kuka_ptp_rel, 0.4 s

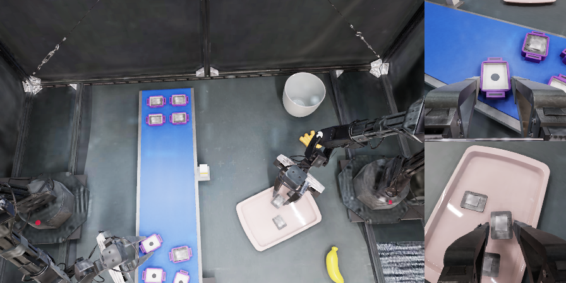R joints -29 0 62 -103 -47 42, -15 -188 29, -52 50 -69, 72 69 -5, 28. L joints -63 12 54 -106 -63 30, -128 196 46, 40 -75 -53, -89 -45 -4, 37. Camera -238 21 1019, 39 -2 -92, -6 -100 0

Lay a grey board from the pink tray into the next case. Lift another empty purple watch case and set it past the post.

R: PTP_REL {A1 8.54, A2 -23.50, A3 6.48, A4 13.86, A5 12.62, A6 16.13}
R: GRIP(22.3)
L: PTP_REL {A1 4.74, A2 -13.82, A3 0.63, A4 -4.20, A5 3.68, A6 19.32}
L: GRIP(26.2)
